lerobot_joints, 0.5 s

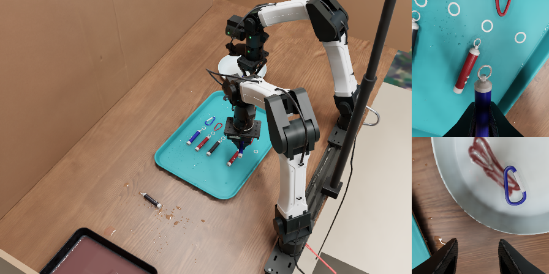R joints -5 116 86 -62 -1 6, 371 -285 65, -2 0 -100, -21 -98 0, 37. L joints -39 104 75 -60 0 31, 252 40 82, -1 0 -100, -95 -33 1, 12. Camera -74 849 1120, 32 -57 -76, -87 -49 0
{"right_j1.pos": -5.5, "right_j2.pos": 115.6, "right_j3.pos": 85.8, "right_j4.pos": -61.7, "right_j5.pos": -0.7, "right_j6.pos": 6.4, "right_grip.pos": 40, "left_j1.pos": -39.4, "left_j2.pos": 104.4, "left_j3.pos": 74.9, "left_j4.pos": -60.5, "left_j5.pos": -0.2, "left_j6.pos": 31.2, "left_grip.pos": 12}

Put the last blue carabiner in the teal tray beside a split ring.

{"right_j1.pos": -11.1, "right_j2.pos": 121.8, "right_j3.pos": 94.8, "right_j4.pos": -62.1, "right_j5.pos": -0.7, "right_j6.pos": -12.5, "right_grip.pos": 41, "left_j1.pos": -41.9, "left_j2.pos": 104.0, "left_j3.pos": 71.3, "left_j4.pos": -55.6, "left_j5.pos": -0.6, "left_j6.pos": 45.0, "left_grip.pos": 5}
